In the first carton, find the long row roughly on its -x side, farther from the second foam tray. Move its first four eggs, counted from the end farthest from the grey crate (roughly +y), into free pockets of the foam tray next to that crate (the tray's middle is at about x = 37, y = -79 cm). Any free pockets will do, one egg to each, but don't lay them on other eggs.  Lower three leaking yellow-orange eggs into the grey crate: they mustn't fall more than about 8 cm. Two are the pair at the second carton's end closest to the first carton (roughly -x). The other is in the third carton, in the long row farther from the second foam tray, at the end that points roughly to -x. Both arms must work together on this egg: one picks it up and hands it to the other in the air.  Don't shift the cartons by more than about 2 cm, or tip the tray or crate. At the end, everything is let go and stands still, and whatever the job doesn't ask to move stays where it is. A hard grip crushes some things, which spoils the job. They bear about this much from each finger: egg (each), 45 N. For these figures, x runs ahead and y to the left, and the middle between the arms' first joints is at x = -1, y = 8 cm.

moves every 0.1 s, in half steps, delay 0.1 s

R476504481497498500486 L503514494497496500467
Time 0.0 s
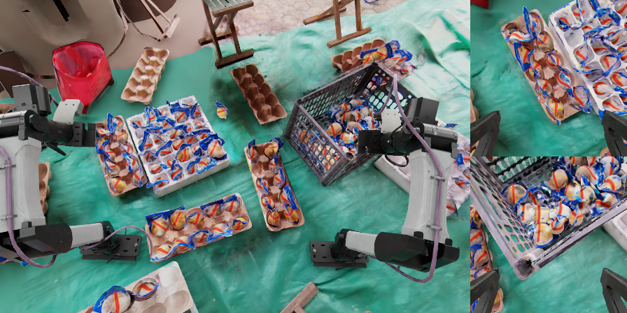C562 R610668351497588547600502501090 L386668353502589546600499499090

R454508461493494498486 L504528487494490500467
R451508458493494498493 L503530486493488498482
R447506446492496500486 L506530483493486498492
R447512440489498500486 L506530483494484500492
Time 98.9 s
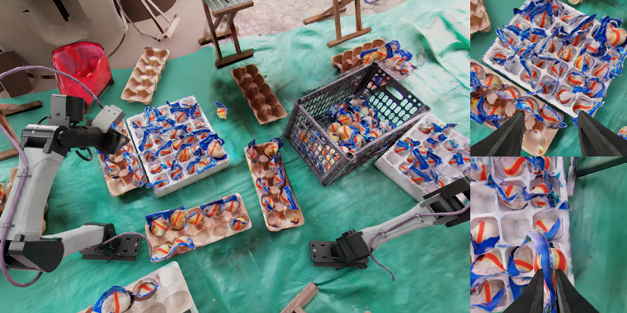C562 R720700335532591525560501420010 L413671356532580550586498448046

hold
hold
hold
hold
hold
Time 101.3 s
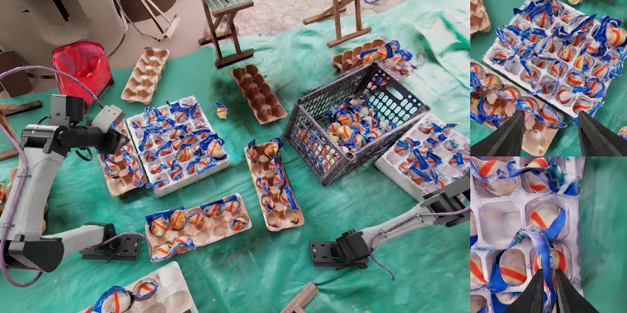C562 R720715335528593524560502420010 L413671356532580550586498448046

R500488497503502492500
R500486497504502493500
R500484497504502493500
R500484497504502493500
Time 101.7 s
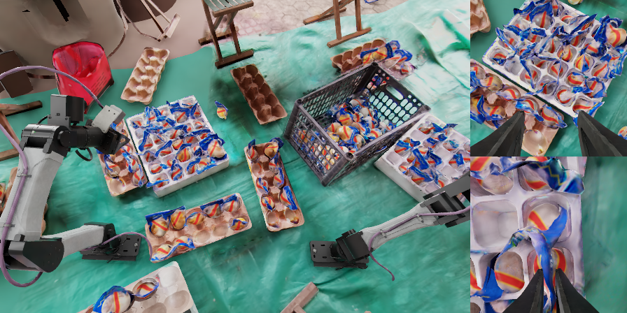C562 R720718335528593524560502420010 L413671356532580550586498448046

R500488497504502493500
R500488497504502493500
R500490497504502493500
R500490497504502493500
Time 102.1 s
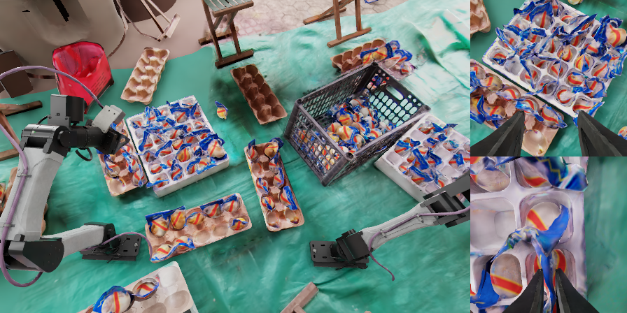C562 R720721335529593524560502420010 L413671356532580550586498448046

R500490497504502493500
R500490497504502493500
R500492497503502494500
R499498499503502494500
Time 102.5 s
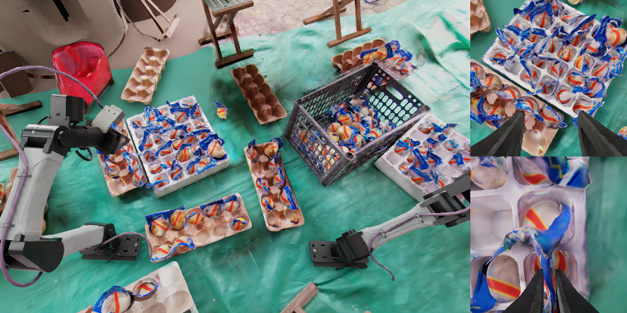C562 R720722335529592524560502420010 L413671356532580550586498448046

R500504497503502494500
R499510499
R499516499
R500516497
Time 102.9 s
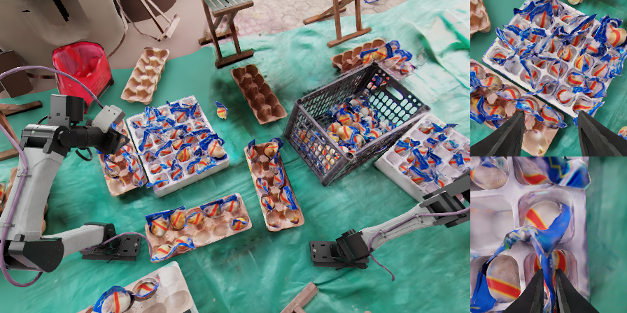C562 R720722335531592525560501420010 L413671356532580550586498448046

R501516499
R500500500500500500500
hold
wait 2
R500500500500500500516
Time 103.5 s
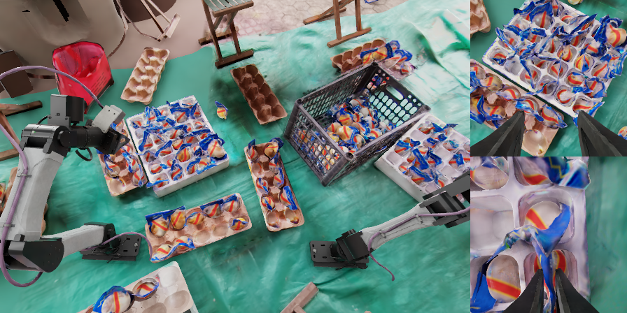C562 R720722335531592525560501420010 L413671356532580550586498448046

R500500500500500500516
R500500500500500500511
hold
hold
